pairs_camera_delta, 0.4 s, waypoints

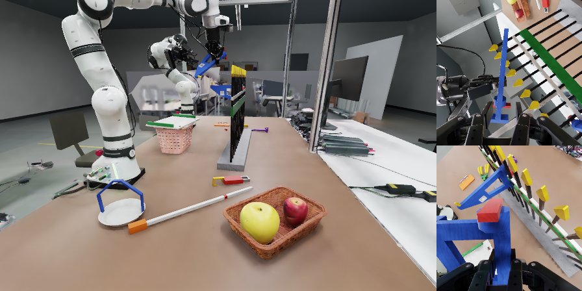R -15 -464 1120, 8 73 67, 66 47 -59, 23. L -137 -525 1219, 76 41 -50, 15 64 75, 39. Camera 454, 0 -95 -32

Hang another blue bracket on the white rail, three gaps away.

R: rotation rx=+0.0 ry=+0.0 rz=-0.1 grip=-23 | L: position x=-18 y=+19 z=-19 rotation rx=+4.8 ry=+10.1 rz=+1.5 grip=+1
